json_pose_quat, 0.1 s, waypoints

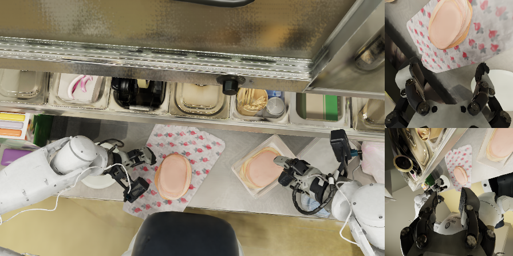R 315 -216 356, 45 50 -74, -49 -55 -67, 44. L 320 150 113, 7 -55 -84, -60 65 -47, 99. Camera 184 -18 1118, 26 2 -96, 8 -100 0
{"right": {"position": [0.315, -0.216, 0.356], "rotation": [0.335, -0.872, 0.332, -0.127], "gripper": 0.044}, "left": {"position": [0.320, 0.150, 0.113], "rotation": [0.057, 0.312, -0.906, 0.281], "gripper": 0.099}}

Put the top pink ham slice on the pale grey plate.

{"right": {"rotation": [0.334, -0.872, 0.335, -0.128]}, "left": {"position": [0.317, 0.123, 0.100], "rotation": [0.043, 0.220, -0.952, 0.208], "gripper": 0.097}}
